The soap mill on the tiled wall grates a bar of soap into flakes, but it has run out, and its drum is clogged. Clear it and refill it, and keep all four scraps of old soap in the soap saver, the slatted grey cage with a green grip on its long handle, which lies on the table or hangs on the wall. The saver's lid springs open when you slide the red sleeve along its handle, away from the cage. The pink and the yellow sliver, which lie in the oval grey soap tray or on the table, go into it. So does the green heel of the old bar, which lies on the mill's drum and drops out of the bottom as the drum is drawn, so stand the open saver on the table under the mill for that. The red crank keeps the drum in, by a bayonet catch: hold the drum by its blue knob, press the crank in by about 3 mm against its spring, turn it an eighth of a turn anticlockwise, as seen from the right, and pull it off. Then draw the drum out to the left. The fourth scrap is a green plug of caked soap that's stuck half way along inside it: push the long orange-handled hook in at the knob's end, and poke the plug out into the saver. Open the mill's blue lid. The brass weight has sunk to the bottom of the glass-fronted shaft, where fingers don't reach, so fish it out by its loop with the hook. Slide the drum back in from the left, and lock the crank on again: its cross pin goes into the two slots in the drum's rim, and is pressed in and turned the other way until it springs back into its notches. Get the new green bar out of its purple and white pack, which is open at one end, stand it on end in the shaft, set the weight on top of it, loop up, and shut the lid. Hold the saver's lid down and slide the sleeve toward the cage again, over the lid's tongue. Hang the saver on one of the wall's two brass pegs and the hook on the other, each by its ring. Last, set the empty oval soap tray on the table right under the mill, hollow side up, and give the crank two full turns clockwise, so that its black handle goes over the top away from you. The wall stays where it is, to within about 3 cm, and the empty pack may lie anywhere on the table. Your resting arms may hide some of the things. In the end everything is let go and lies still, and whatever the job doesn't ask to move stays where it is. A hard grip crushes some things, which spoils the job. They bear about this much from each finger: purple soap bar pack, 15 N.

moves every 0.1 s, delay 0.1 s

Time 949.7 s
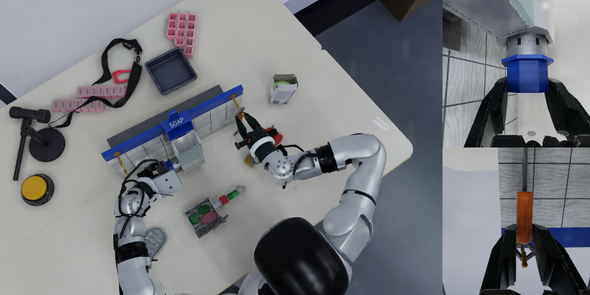C573 R511746352453526584413500451016e578724321 L467766325536568564541550424037e462727250

L509500506
L510500506
L506500504
L503500502
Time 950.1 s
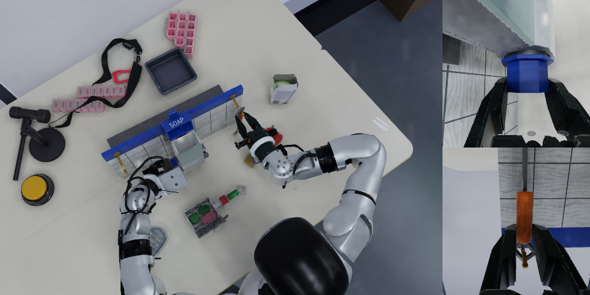C573 R511746352453526584413500451016e578724321 L469766326536568564541550424037e462728250

hold
hold
R500500500500500500530
R500500500500500500530
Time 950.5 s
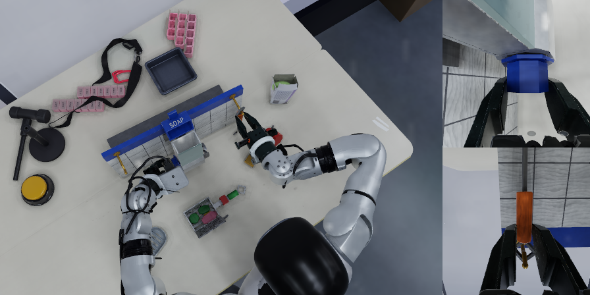C573 R511746352453526584413500451021e578724321 L470766326536568564541550424037e462728250

R500500500500500500523
R500500500500500500505
hold
hold
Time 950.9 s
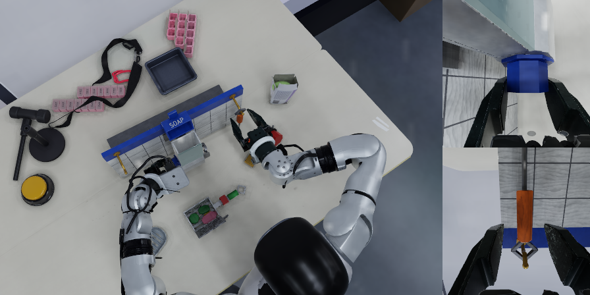C573 R511746352453526584413500451043e578724321 L470766326536568564541550424037e462728251

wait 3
R507498488497500502500
R514496476495500503500
R511506479481499512500
R504517488469498519500
R502527498460499524500
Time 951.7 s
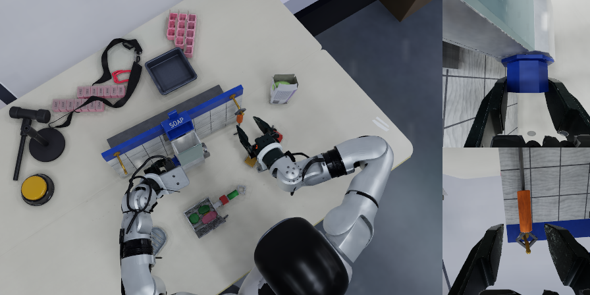C573 R515748346450535579414482453044e583723319 L470766326536568564541550424037e462728251

R501527501458500525500
R502527503458503526500
R503526503458505526500
R505524502460509526500
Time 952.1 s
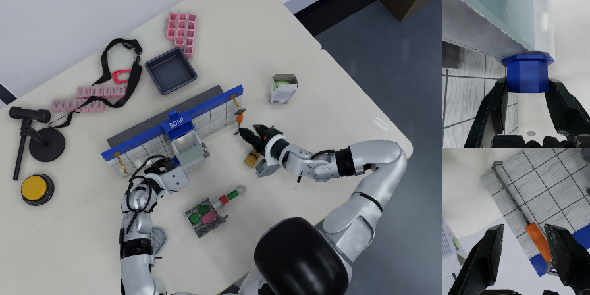C573 R516756346438551560423443470044e588721316 L470766326536568564541550424037e462728251

R507521501461513526500
R509517500462518525500
R510514500464521525500
R512510500466526523500e510513489
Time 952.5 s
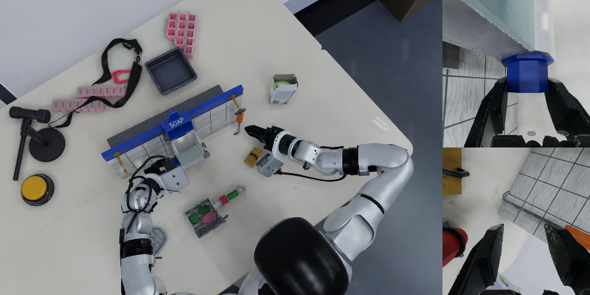C573 R520765347431555547447417520044e592723313 L470766326536568564541550424037e462728251

R514509499467528522500e510515488
R514503499469531520500
R514500499471532519500
R515503496470533518500
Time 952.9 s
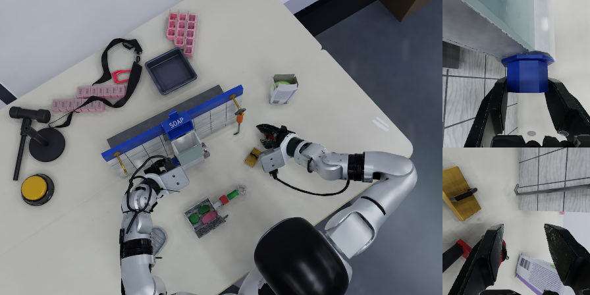C573 R525768347436557551483424563044e595728309 L470766326536568564541550424037e462728251

R517505496470534516500
R517504496470534516500
R518505495470533516500
R519506494469533515500
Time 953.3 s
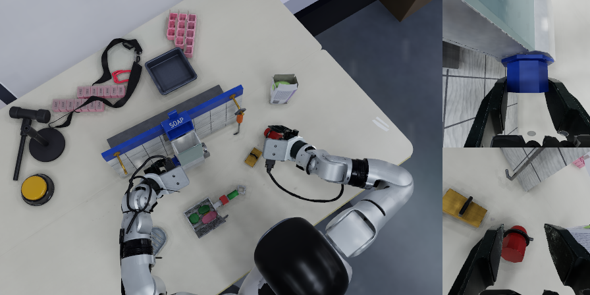C573 R532770347446564555528452583044e594736305 L470766326536568564541550424037e462728251

R519506494470533515500
R519507492469532515500
R521507493469532514500
R513504494479519509500
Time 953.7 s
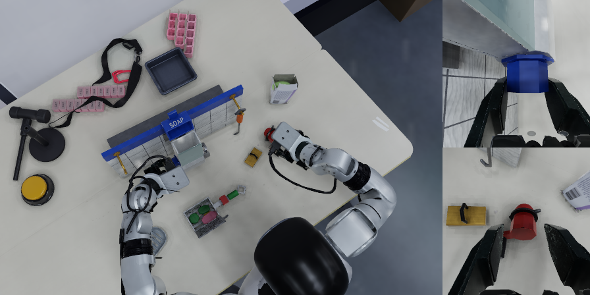C573 R537772346455572553565485575044e590746301 L470766326536568564541550424037e462728251

R506503492489506504500e495505499
R503501495e506496500
R497501495
R494501495
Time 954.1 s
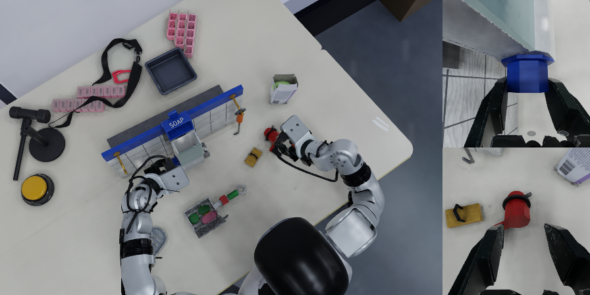C573 R541772346458576550574497567044e586750300 L470766326536568564541550424037e462728251

R495502495
R496501496
R498500498
R499500498
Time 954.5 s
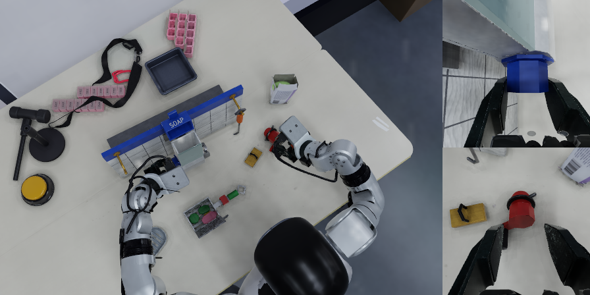C573 R540772345457576548573499568044e586750300 L470766326536568564541550424037e462728251

hold
hold
hold
hold
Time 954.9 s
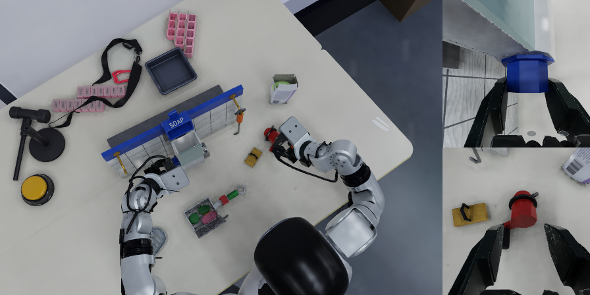C573 R540772344456576548573499568044e585749302 L470766326536568564541550424037e462728251

hold
R496508504495501496500
R492515508489502492500
R491521508485501491500
R494524505484501491500e490485523
R498520504488501492500e498484517
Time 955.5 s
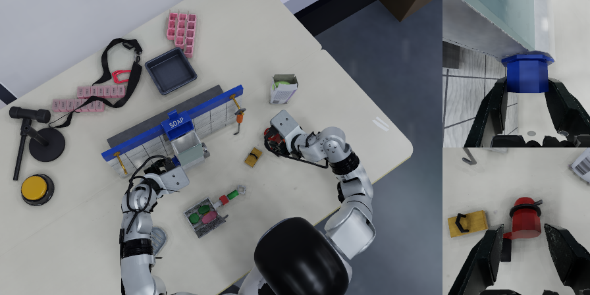C573 R537776347462583540574501567044e580748306 L470766326536568564541550424037e462728251

R497514504491501495500
R495509500495501498500
R499503501
R500500502
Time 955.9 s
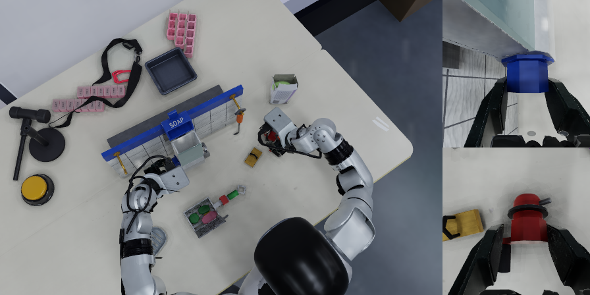C573 R536781348468589532575503566044e579745311 L470766326536568564541550424037e462728251

R499498502
R499498502500500501460
R499498502500500500460
R501500501500500499469
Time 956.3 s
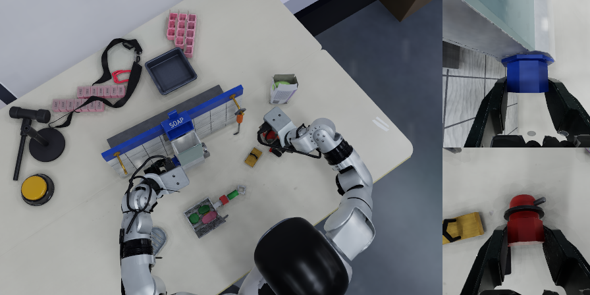C573 R535781348467589532575504566032e579745311 L470766326536568564541550424037e462728251

R502501501500500499469
R501501500500500500469
R501500500
hold
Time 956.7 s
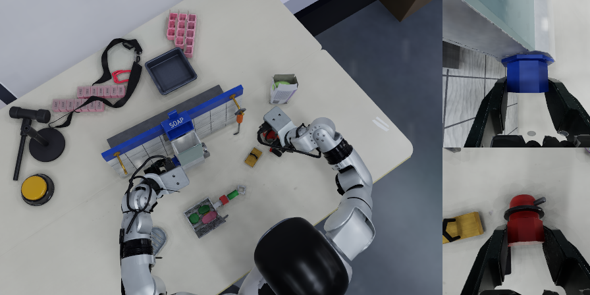C573 R536781348468589532575504566032e579744311 L470766326536568564541550424037e462728251

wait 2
R499489500504491502490
R497477499508483504490
R488474499519475506490
R477479496526471509490e530482493
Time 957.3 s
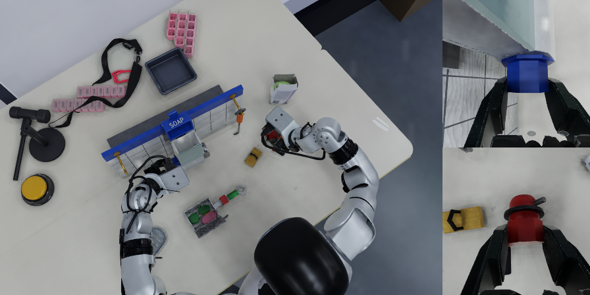C573 R536776348460586533564500577032e584741310 L470766326536568564541550424037e462728251

R468483495531468511490e528485489
R463481496533467513490
R461482494533467513490
R464481494534467512490
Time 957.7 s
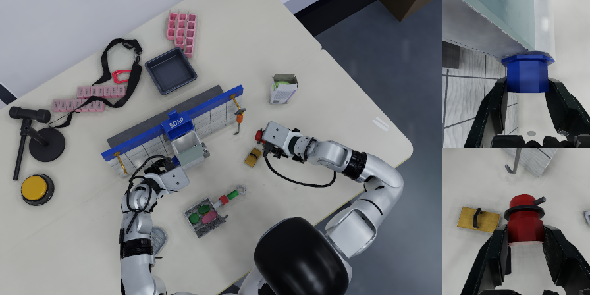C573 R527773346438567541534476591032e592737307 L470766326536568564541550424037e462728251

R466481493534467511490
R468483492534467510490
R470485489535469509490
R471486485536471508490
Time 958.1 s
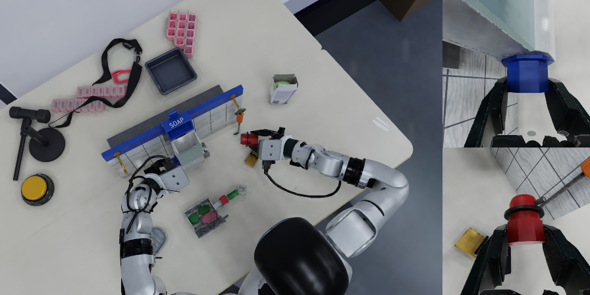C573 R516768343417544535505443582032e593737306 L470766326536568564541550424037e462728251

R472484479539474507490
R474484475541477506490
R474486477540480505490
R473489481538483504490
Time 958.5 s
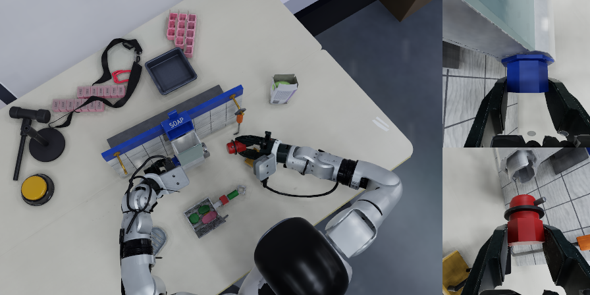C573 R507763337406523526491412547032e590740307 L470766326536568564541550424037e462728251

R477496496524489503490
R482503508512494501490
R485507517503498500490
R486507519
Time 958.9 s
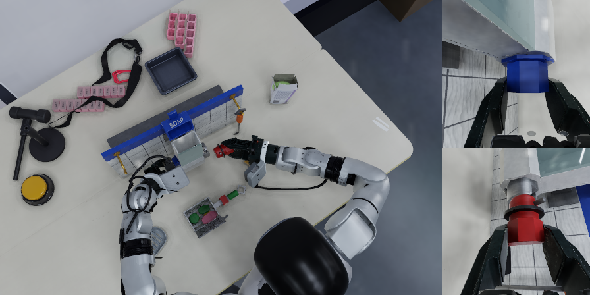C573 R499763338404516521490404526032e584743309 L470766326536568564541550424037e462728251

R491504512
R496501506
R499498501
R498496500
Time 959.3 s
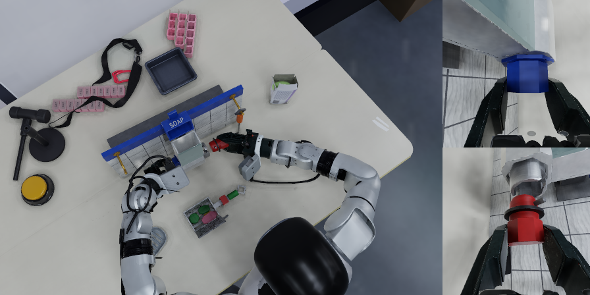C573 R498765341404517521489404527032e580743311 L470766326536568564541550424037e462728251

R497495499
R497495500
R498496500
R499497500
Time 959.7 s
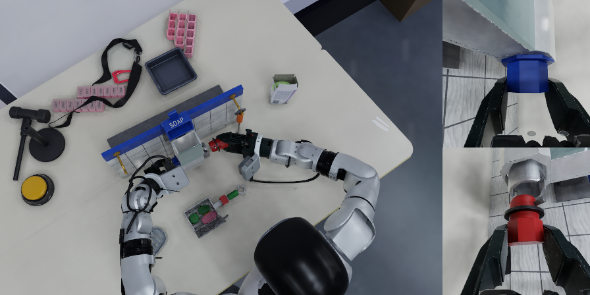C573 R497764341404517521489404527032e580743311 L470766326536568564541550424037e462728251

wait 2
R499498500
R498498499
R497498498
R497498498
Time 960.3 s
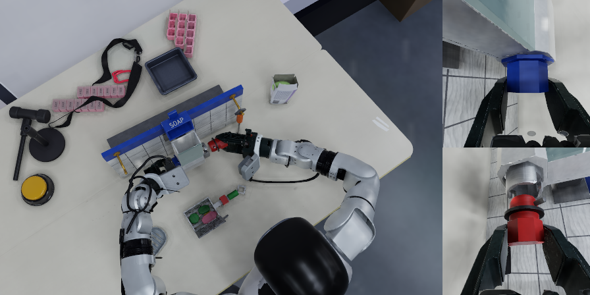C573 R497764341403516521490404526032e580743311 L470766326536568564541550424037e462728251

R498498499
hold
R497499499
R495500498
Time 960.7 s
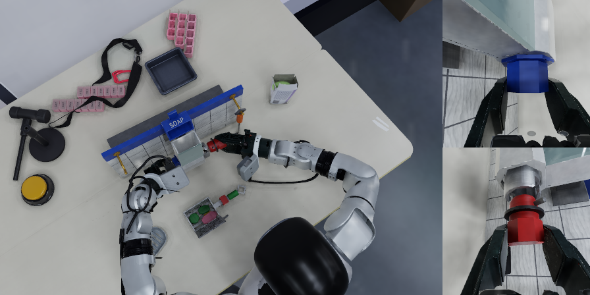C573 R496763340403516521490404526032e579744311 L470766326536568564541550424037e462728251

R493500496
R494501496
R494501495
R494501496
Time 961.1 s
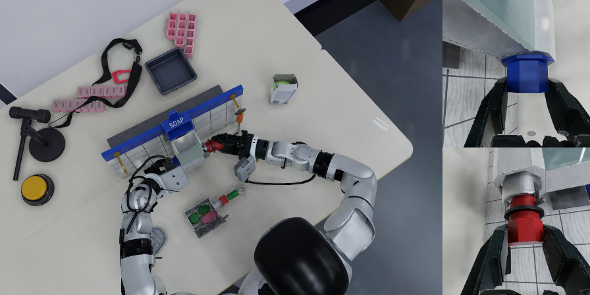C573 R494763339403516521490404527032e578744311 L470766326536568564541550424037e462728251

R493500496
R493500496
R495500497
R497500498
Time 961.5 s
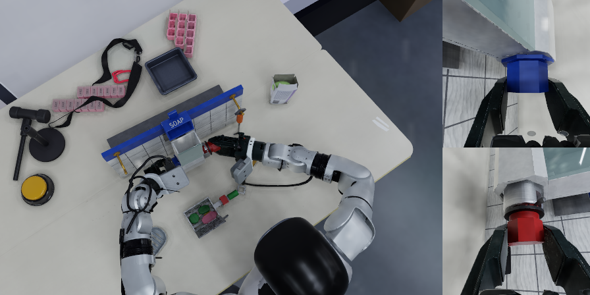C573 R492763338403516521490404527032e577745311 L470766326536568564541550424037e462728251

hold
hold
R496498494500498501490 L504499501501502500490
R492496488500496502490 L508498502502503499490
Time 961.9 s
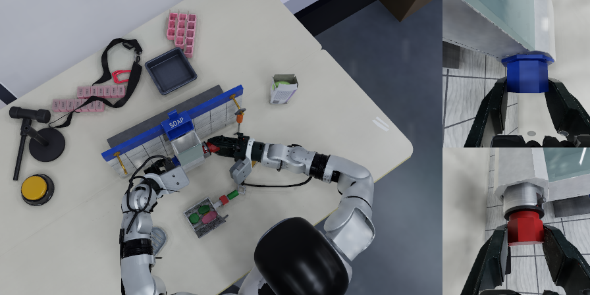C573 R492763338403516521490404527032e577745311 L470766326536568564541550424037e462728251

R489494483500494503490 L512497503502504498490
R488492479499493504490 L515496505502505498490
R489493481499493504490 L515496504502505498490
R491493482499493504490 L513496504502505498490
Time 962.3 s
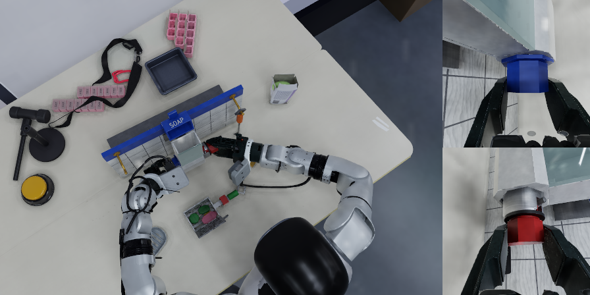C573 R491763337403516521490404526032e576745311 L470766326536568564541550424037e462728251

R491493483499493504490 L514496504502505498490
R491493483499493504490 L514496504502504499490
R491493483494493501490 L514495504507504501490
R491494483489493498490 L514495505511504503490
